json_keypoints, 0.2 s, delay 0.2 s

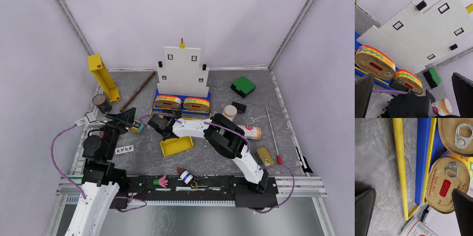R 344 31 46, 77 -11 -62, 62 -5 78, 83. L 245 243 269, 99 -14 7, -14 -60 79, 84. Camera -108 16 857, 49 3 -87, 1 -100 -3
{"right": {"points": [251.1, 44.4, 120.8, 312.0, 34.2, 5.7, 376.0, 28.8, 86.0]}, "left": {"points": [126.6, 258.9, 260.7, 237.9, 211.3, 310.1, 252.4, 273.8, 228.3]}}

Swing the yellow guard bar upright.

{"right": {"points": [262.8, 53.3, 118.3, 329.4, 44.4, 6.1, 389.7, 38.5, 90.6]}, "left": {"points": [126.5, 258.7, 260.5, 237.8, 211.1, 309.9, 252.3, 273.6, 228.2]}}
